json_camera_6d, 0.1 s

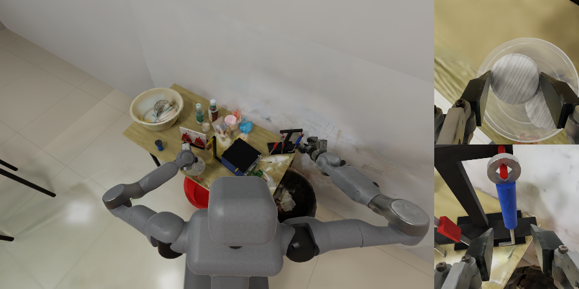R 494 1 1279, -6 -27 96, 100 -7 4, 41. L -168 105 1382, -4 10 99, 99 -11 5, 50. Camera 1292, -1 -51 -86
{"right": {"position": [0.494, 0.001, 1.279], "rotation": [-0.059, -0.960, -0.275, 0.997, -0.072, 0.039], "gripper": 0.041}, "left": {"position": [-0.168, 0.105, 1.382], "rotation": [-0.118, -0.988, 0.099, 0.992, -0.113, 0.053], "gripper": 0.050}}

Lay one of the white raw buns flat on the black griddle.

{"right": {"position": [0.494, 0.001, 1.279], "rotation": [-0.059, -0.960, -0.276, 0.997, -0.072, 0.039], "gripper": 0.042}, "left": {"position": [-0.145, 0.092, 1.342], "rotation": [-0.036, -0.996, 0.078, 0.999, -0.037, -0.006], "gripper": 0.043}}
